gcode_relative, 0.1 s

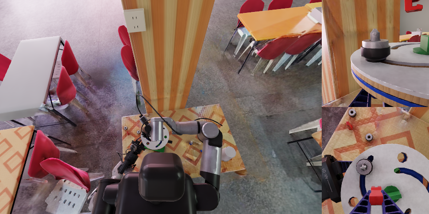R 380 71 335, 32 29 -90, 64 -77 -2, 15. L 389 114 203, 84 -51 20, -51 -86 -1, 16. Camera 37 -32 1314, 48 2 -88, 0 -100 -2

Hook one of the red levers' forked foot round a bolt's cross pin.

T1 G91 G1 X1.9 Y5.5 Z-0.1 A0.1 B-0.2 C1.4 S0.0
T2 G91 G1 X0.0 Y0.0 Z0.0 A0.0 B0.0 C0.0 S0.0
